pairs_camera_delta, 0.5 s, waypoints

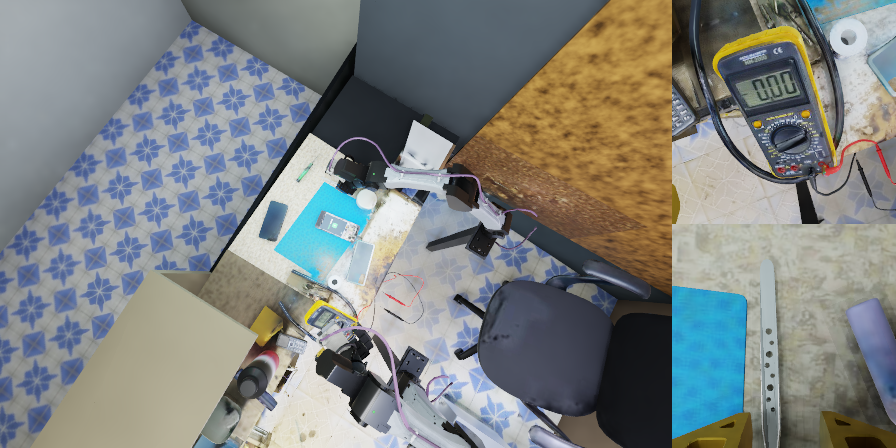R 20 -159 1125, -43 -7 90, 46 -88 15, 24. L 9 320 831, -25 -19 95, 80 -60 9, 93. Camera 1120, 0 -17 -99

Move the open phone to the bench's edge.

R: position x=+17 y=+74 z=-81 rotation rx=+1.6 ry=-4.6 rz=-1.5 grip=+34 | L: position x=+23 y=-58 z=+39 rotation rx=+4.9 ry=+1.0 rz=+18.7
